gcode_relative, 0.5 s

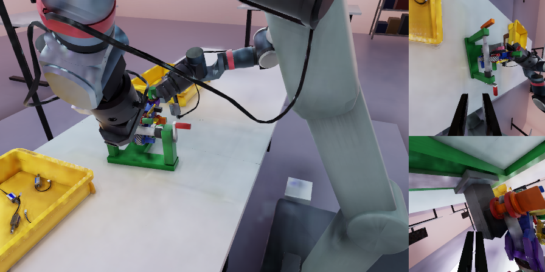R 438 -28 122, 46 81 -35, -74 58 36, 0. L 279 248 216, 26 -55 -79, 1 -82 58, 21. Camera -87 676 538, 33 -77 -54, -92 -39 -1

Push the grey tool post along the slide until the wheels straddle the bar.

T1 G91 G1 X-1.1 Y4.7 Z0.0
T2 G91 G1 X0.0 Y0.0 Z0.0 A0.0 B0.0 C0.0 S20.6
